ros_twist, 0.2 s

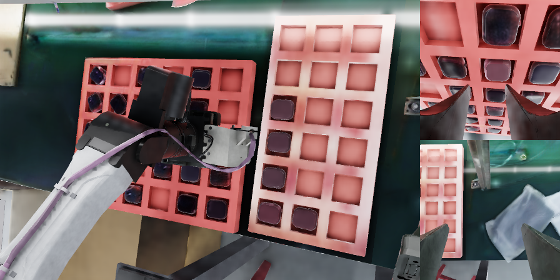R 269 -252 307, 82 -1 -57, -2 -100 -2, 87. L 328 165 62, 8 -1 -100, -100 -2 -8, 42. Camera 319 -169 723, 1 40 -92, 12 -91 -40

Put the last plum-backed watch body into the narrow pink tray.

right_twist: {linear: {x: 0.000, y: 0.000, z: 0.000}, angular: {x: 0.00, y: 0.00, z: 0.00}}
right_gripper: {position: 0.087}
left_twist: {linear: {x: -0.002, y: -0.003, z: 0.001}, angular: {x: 0.00, y: 0.00, z: 0.00}}
left_gripper: {position: 0.040}
